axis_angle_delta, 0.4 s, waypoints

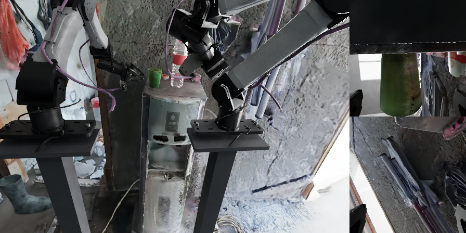R 209 -227 166, 69 -50 -53, 73 46 51, 89. L 464 19 48, 1 -95 -30, 100 1 1, 90. Camera -415 -1 286, 88 -16 -46, -14 -99 7

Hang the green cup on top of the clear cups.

right position: 0.0 0.0 0.0; gripper: 9.0
left position: -1.0 -5.3 -2.0; rotation: -0.10 0.23 -0.97 7.1
